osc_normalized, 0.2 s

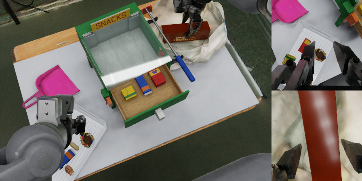R 625 -360 62, 0 16 -99, 97 -24 -4, 67. L 389 114 221, 45 -21 -87, -41 -91 0, 30. Camera 107 48 979, 36 -14 -92, -37 -93 0

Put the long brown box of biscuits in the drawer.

[0.004, 0.002, 0.002, 0.000, 0.000, 0.000, 0.38, 0.000, 0.000, 0.000, 0.000, 0.000, 0.000, 0.29]
